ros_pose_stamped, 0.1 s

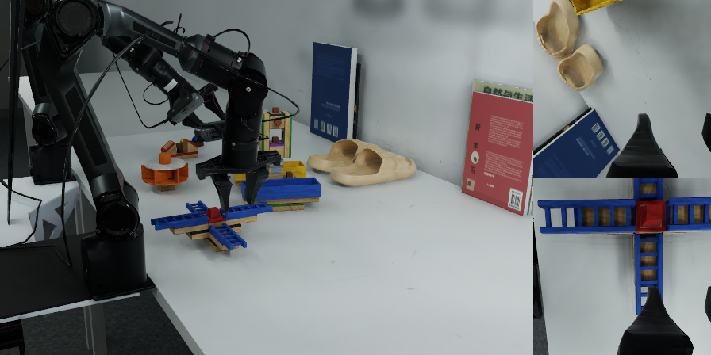R 202 -292 103, 7 26 -96, 100 -4 6, 40. L 345 150 131, 70 -9 -71, -59 48 -65, 47. Camera -200 -1169 451, 44 84 -30, 89 -46 1
right_pose: {position: {x: 0.2022, y: -0.2919, z: 0.1032}, orientation: {x: -0.713, y: -0.688, z: -0.116, w: 0.070}}
right_gripper: {position: 0.0397}
left_pose: {position: {x: 0.3450, y: 0.1497, z: 0.1314}, orientation: {x: -0.455, y: 0.805, z: -0.228, w: 0.305}}
left_gripper: {position: 0.0470}

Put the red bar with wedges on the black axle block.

right_pose: {position: {x: 0.2022, y: -0.2917, z: 0.1031}, orientation: {x: -0.713, y: -0.688, z: -0.117, w: 0.070}}
right_gripper: {position: 0.0392}
left_pose: {position: {x: 0.3430, y: 0.1574, z: 0.1317}, orientation: {x: -0.508, y: 0.774, z: -0.257, w: 0.277}}
left_gripper: {position: 0.0486}
